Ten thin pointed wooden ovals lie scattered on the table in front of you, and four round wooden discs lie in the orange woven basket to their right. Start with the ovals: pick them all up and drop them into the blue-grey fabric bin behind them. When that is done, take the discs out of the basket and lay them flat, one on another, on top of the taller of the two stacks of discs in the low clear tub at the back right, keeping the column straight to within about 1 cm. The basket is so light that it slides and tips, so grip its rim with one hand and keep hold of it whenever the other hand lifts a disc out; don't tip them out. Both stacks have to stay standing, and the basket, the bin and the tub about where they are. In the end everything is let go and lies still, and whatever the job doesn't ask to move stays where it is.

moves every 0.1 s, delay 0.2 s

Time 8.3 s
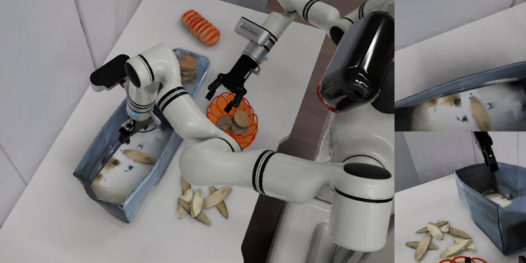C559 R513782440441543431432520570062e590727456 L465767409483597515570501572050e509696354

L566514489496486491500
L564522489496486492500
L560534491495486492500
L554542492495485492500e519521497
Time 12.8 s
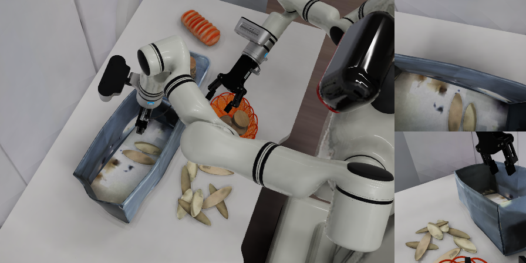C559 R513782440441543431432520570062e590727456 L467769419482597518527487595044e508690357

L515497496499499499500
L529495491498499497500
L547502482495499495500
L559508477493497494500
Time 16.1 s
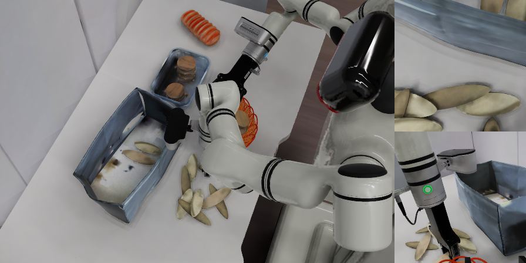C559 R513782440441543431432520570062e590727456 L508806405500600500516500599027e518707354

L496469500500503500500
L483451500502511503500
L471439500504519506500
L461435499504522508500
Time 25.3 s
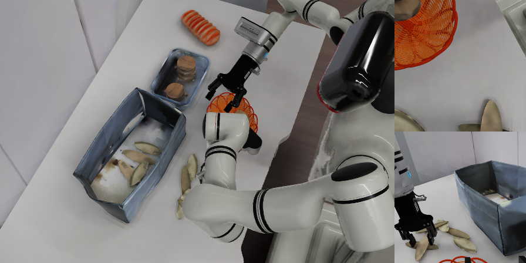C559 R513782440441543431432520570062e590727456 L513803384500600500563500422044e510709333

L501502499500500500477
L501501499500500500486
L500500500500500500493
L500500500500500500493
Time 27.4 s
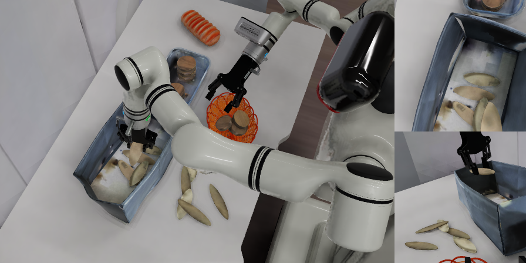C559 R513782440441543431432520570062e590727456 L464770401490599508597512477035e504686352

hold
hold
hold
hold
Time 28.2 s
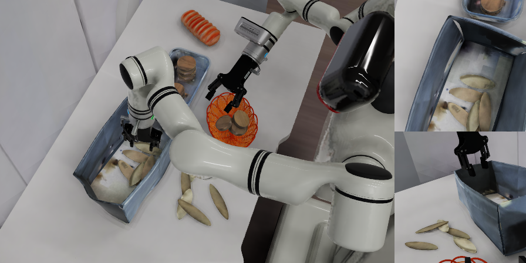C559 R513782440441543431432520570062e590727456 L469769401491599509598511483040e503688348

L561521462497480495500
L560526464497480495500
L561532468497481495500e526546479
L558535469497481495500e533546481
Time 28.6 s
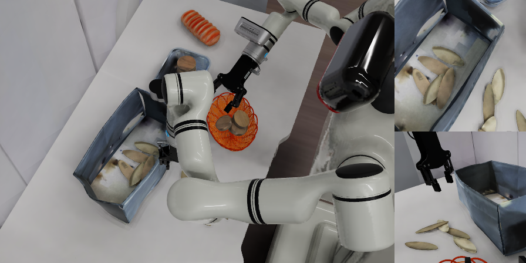C559 R513782440441543431432520570062e590727456 L492773388494600504599505513040e504700334

L550530477498484495500
L537522483499488497500
L518511492500494499500
L507503497
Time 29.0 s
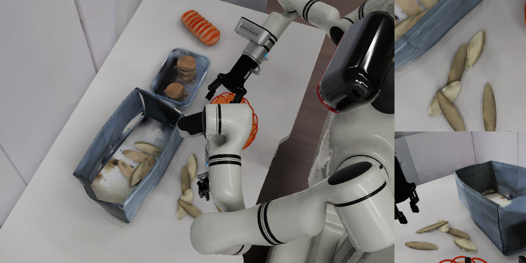C559 R513782440441543431432520570062e590727456 L513786377499600500592501538040e514715326

hold
hold
hold
L499509506
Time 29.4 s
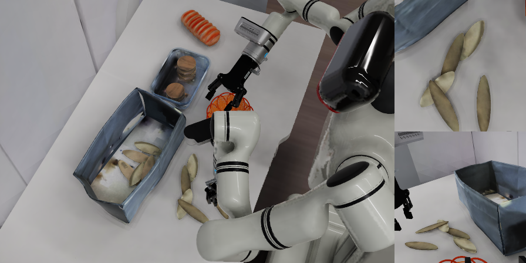C559 R513782440441543431432520570062e590727456 L516787375500600500591500541040e517718325

L497518511
L497528515
L496534518500499500500
L498530513
L500524507e499499504
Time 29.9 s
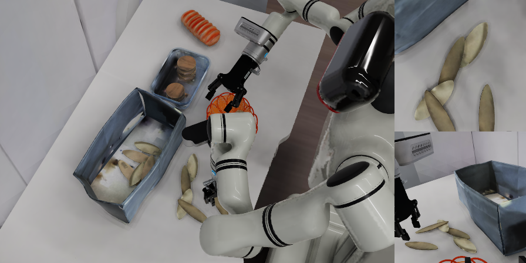C559 R513782440441543431432520570062e590727456 L514797379500600499591500542040e518719327

L501515503e495496501
L499507501
L499502501500501500476
L499501500500501500476
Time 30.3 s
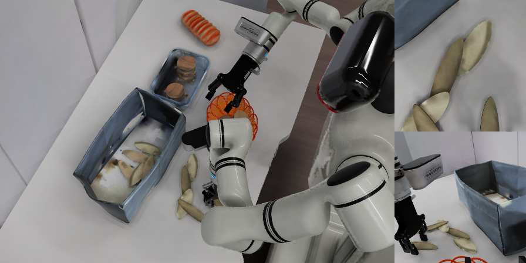C559 R513782440441543431432520570062e590727456 L515805382500600499591500542040e519719330

L500500501500500500486
L500500500500500500493e495496499
L500500500500500500493e495496499
L500500500500500499493
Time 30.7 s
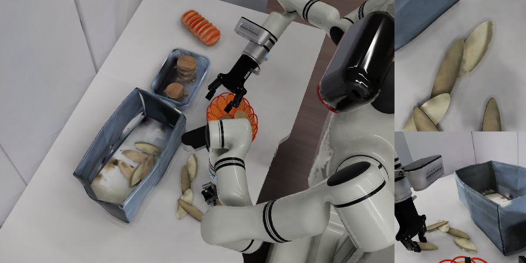C559 R513782440441543431432520570062e590727456 L514806382500600499591500542024e518719330

hold
L498485501
L496471502501500501490
L490470504502499502490
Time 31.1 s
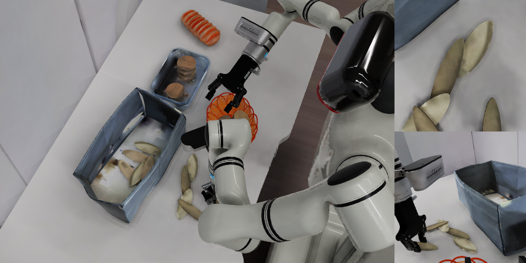C559 R513782440441543431432520570062e590727456 L514806382501600499591500542024e517718330

L488476502501498502504
L478468506501496503500
L470457510503495503490
L456452514504495505490
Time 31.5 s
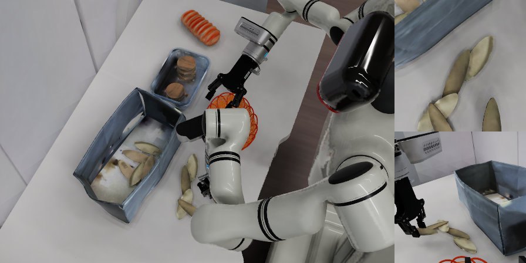C559 R513782440441543431432520570062e590727456 L510793383499600501589501545024e513713330

L448452516503494505504
L440460519504493506500
L436468521505493506490
L432479522505493505490
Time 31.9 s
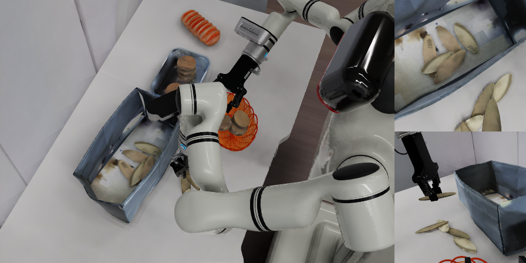C559 R513782440441543431432520570062e590727456 L492775389493600506585503553024e506703333

L431487525505493505504
L445494521504494504500e501480530
L459497518504496503490
L482502511502498501517
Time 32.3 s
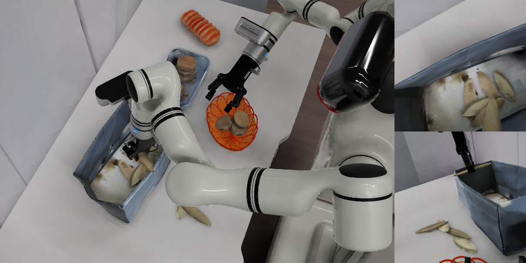C559 R513782440441543431432520570062e590727456 L464768397485598511579505561024e502693341

L496500507501499500518
L501500504500501500513
L500499502
L501499502
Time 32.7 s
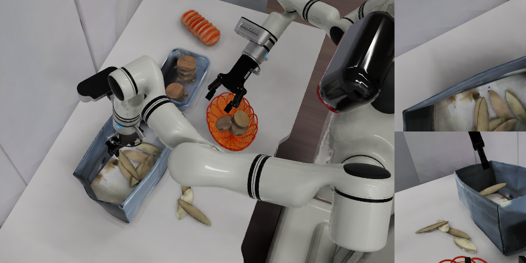C559 R513782440441543431432520570062e590727456 L456769400483598512577505564039e503689348

L500499502
hold
hold
L515497493500498499500
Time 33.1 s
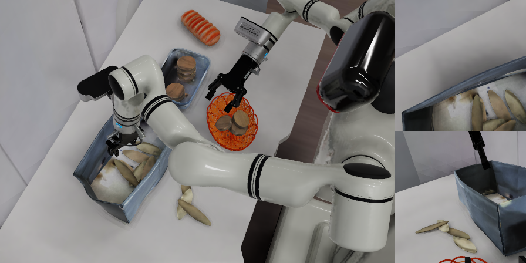C559 R513782440441543431432520570062e590727456 L456769400483598512577505564040e503689347

L529495484499496497500
L544500466497494494500
L554502457496492494500
L559513455496493493500
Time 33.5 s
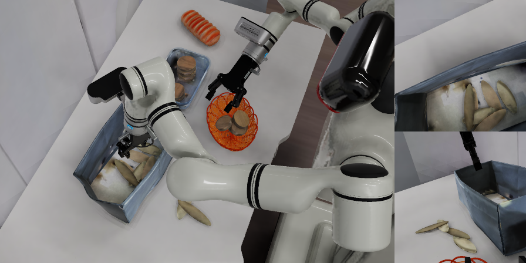C559 R513782440441543431432520570062e590727456 L466767396485598511574503567040e503694341

L558521456496493493500
L555534461496492493500e526540475
L552543466496492493500e532541478
L541541475496493494500
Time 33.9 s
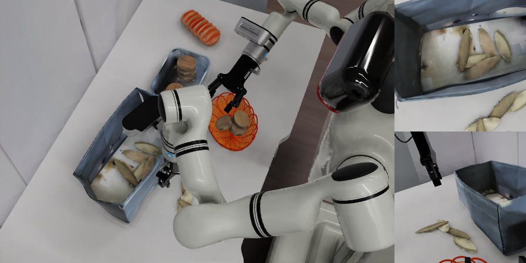C559 R513782440441543431432520570062e590727456 L489773380493600505566501575040e507706327

L527534483498495496500
L512518493500497498500
L505505498
hold
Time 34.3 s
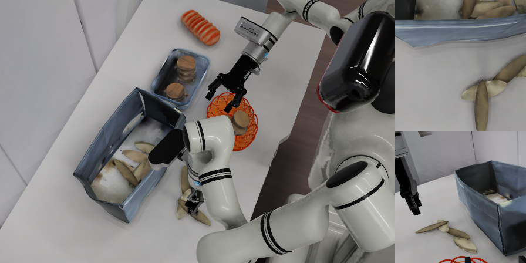C559 R513782440441543431432520570062e590727456 L503787370499600500560500580040e516717321

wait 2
L496509503
L491518506499501500500
L488527508499503500500
L488533510500503500500
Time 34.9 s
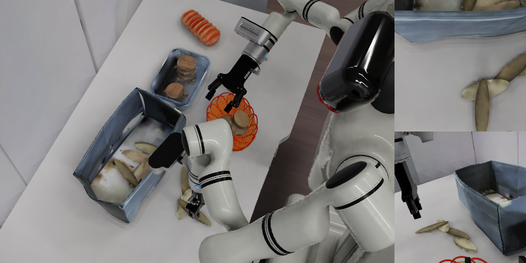C559 R513782440441543431432520570062e590727456 L502791371500600500559500581040e517718321

L493530507
L497525504
L500515502
L501507500
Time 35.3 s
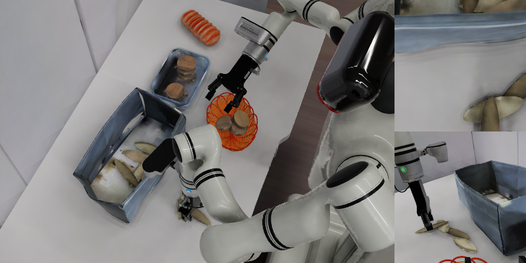C559 R513782440441543431432520570062e590727456 L498803373500600500561500579040e518719325

L501504500500501500476
L500502499500500500476e494495498
L500501499500500500485e494495498
L500500500500500500493
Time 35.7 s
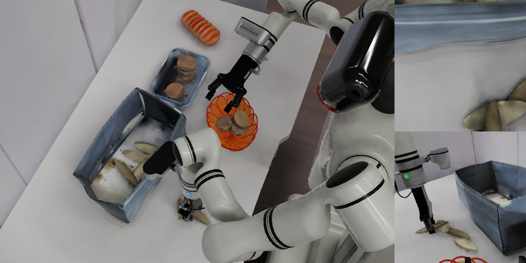C559 R513782440441543431432520570062e590727456 L498806374500600500562500579028e519719325

L500500500500500500493
L500500499500501500493
L499487500
L497473501
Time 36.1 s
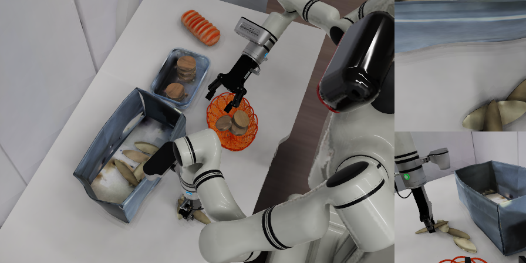C559 R513782440441543431432520570062e590727456 L498806374500600500561500579024e517718325

L486455505501509503490
L478444508502516505490
L467442512502518505504
L462445514502519505500
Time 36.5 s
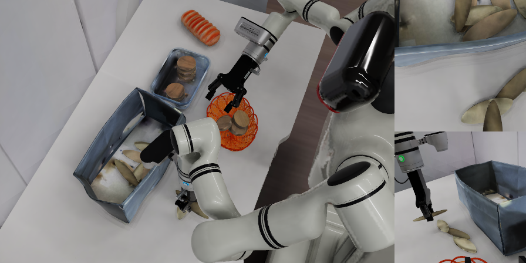C559 R513782440441543431432520570062e590727456 L497796375499600501566500575024e514715324

L453453519502518506490
L447461521501517507490
L442476525501517507504e489471528
L440488528502517506500e495474535
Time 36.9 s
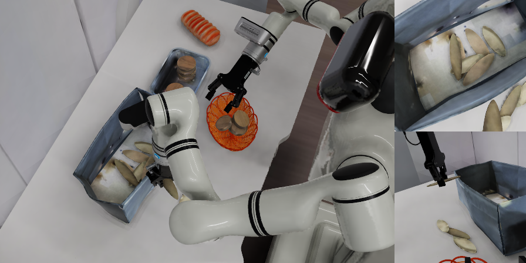C559 R513782440441543431432520570062e590727456 L479772382492600505586504551024e503700329

L454499522501513505500
L466502519501509504490
L484503512501505502523
L497500507501501501523
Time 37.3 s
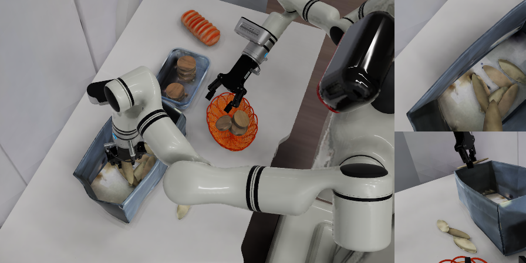C559 R513782440441543431432520570062e590727456 L457769390486599508595511530024e501690341

L501501502500500500515
hold
hold
hold
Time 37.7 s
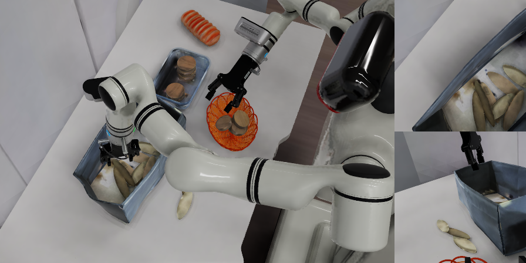C559 R513782440441543431432520570062e590727456 L454770392485598509595512528045e501688344

L511498495499505499500
L522496489497509499500
L537499476495514497500
L547501469494519496500
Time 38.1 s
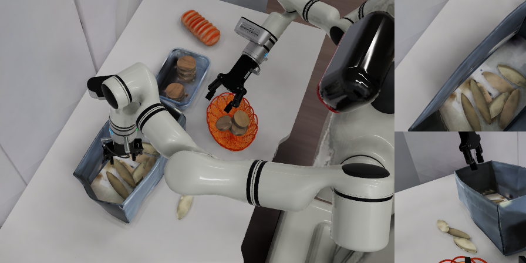C559 R513782440441543431432520570062e590727456 L458769392486599509597512523045e501690342

L551511465494520496500
L551518467495520496500
L543533471495520495500
L535543477495520494500
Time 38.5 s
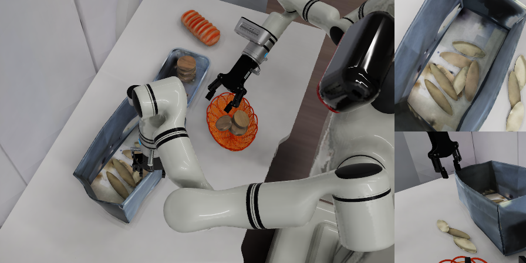C559 R513782440441543431432520570062e590727456 L477770382492600505599508494045e502697330

L522539487496515495500e514522495
L512531495498510497500e512517501
L506517498500504499500
L503506498
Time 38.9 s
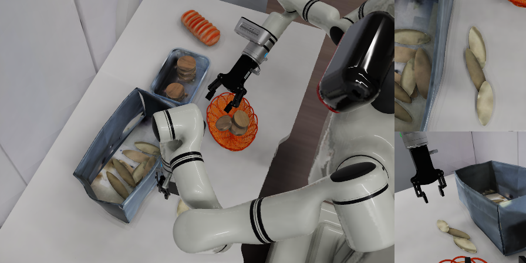C559 R513782440441543431432520570062e590727456 L489785374499600500595501468045e506705324

hold
hold
hold
L501509504
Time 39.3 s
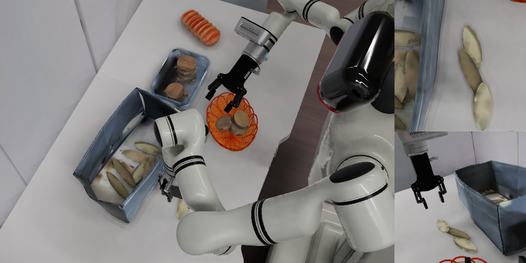C559 R513782440441543431432520570062e590727456 L490788374500600500594500466045e507707324

L503517509500501500500
L507527514
L507534516
L506531511
L504524507
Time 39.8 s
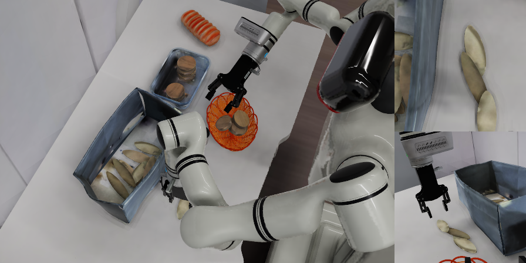C559 R513782440441543431432520570062e590727456 L491797377500600500594500466045e509710328

L502515503
L502507502
L501503501500501499477
L501502500499501499477
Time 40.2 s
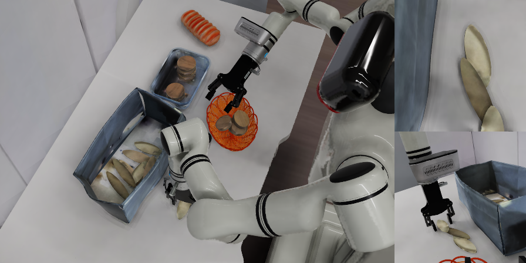C559 R513782440441543431432520570062e590727456 L492805379500600500594500466045e512712331

L502501500499500499486
L503500500500500500493
L503500500500500500493
L501501499500500500494
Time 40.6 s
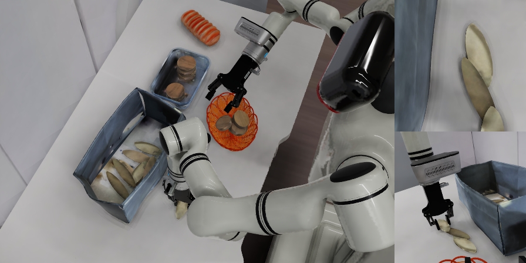C559 R513782440441543431432520570062e590727456 L492806379500600500594500465029e512712332

L500501499500500500504
L500501499500500500490
hold
L500484500500499500504
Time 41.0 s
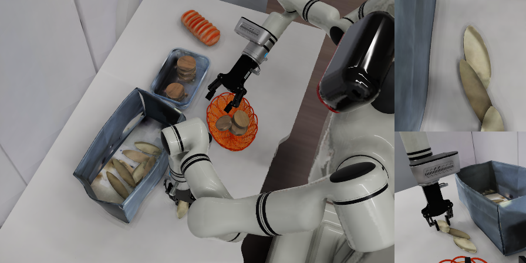C559 R513782440441543431432520570062e590727456 L492806380500600500594500465029e512712332

L499468500
L491447503501497502500
L486432505502494504500
L475432512503493505500
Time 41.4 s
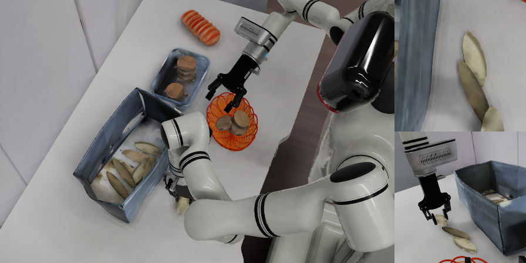C559 R513782440441543431432520570062e590727456 L492797380500600500594500467029e510710331

L466437515503493504500
L451458525504493504500
L440479531504493505500e495471538
L449494528503494504500e501478539
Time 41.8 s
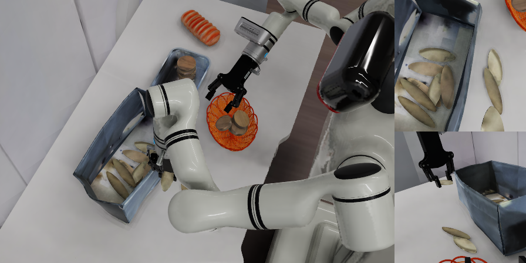C559 R513782440441543431432520570062e590727456 L483773384495600504597506476029e503700332

L464502525502496502500
L483502515502498501514
L497499509501500501512
L502500503500500500508
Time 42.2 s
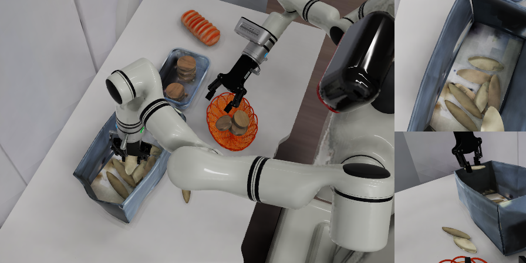C559 R513782440441543431432520570062e590727456 L461770394489599507598511485030e503689346

L501500502
L501499502
hold
L515494496500498499500
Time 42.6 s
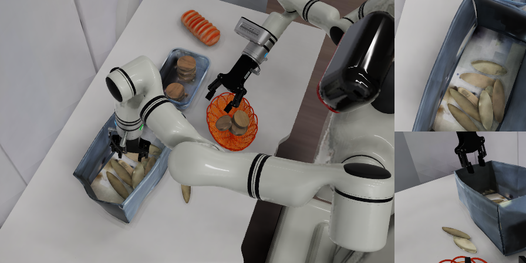C559 R513782440441543431432520570062e590727456 L461770395489599508598512486040e503689348

L529488491499496497500
L547498480497494495500
L560507476497492495500
L557532476496493494500
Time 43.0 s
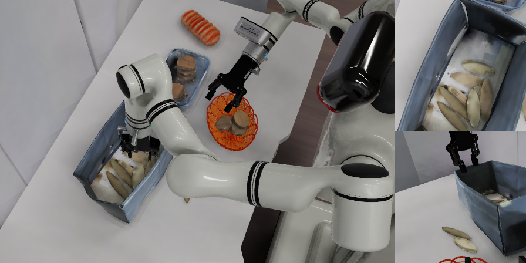C559 R513782440441543431432520570062e590727456 L469767393491599507599510491040e503693343

L546552481496493494500
L532549488498493495500
L522539495499495496500
L509520498499497498500
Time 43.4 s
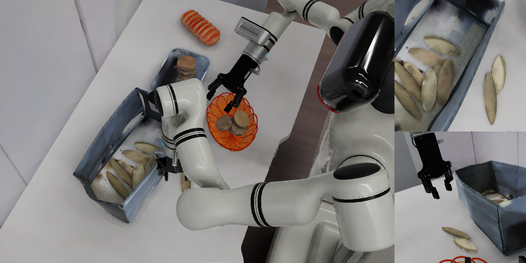C559 R513782440441543431432520570062e590727456 L490781385497600501600502502040e508706335

L505506500
hold
hold
L500508506
